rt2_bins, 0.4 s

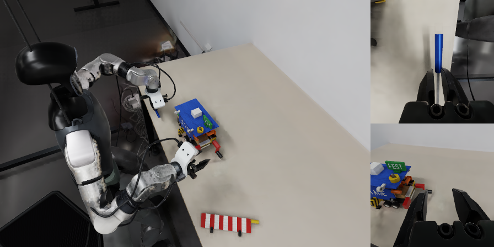R 327 -216 160, 93 23 -29, 24 -97 1, 35. L 281 163 41, 1 -4 -100, -100 1 -1, 9. Camera 117 -545 792, 26 58 -77, 92 -40 0

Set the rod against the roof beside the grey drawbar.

0 128 128 128 128 128 128 144 127 79 162 67 129 137 255
